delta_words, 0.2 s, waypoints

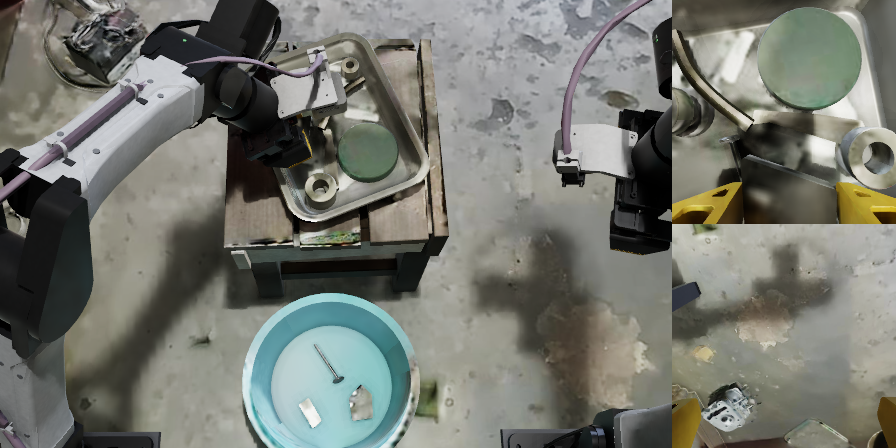R 322 708 271, 1 100 -1, 20 1 98, 91. L -47 786 386, 47 88 10, 24 -1 -97, 42. Camera 1201, 0 95 32, 100 0 0

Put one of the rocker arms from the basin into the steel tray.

R down 1 tipaway 0 L right 2 up 3 away 11 tipaway 1 cw 4 tipright 4 close 42
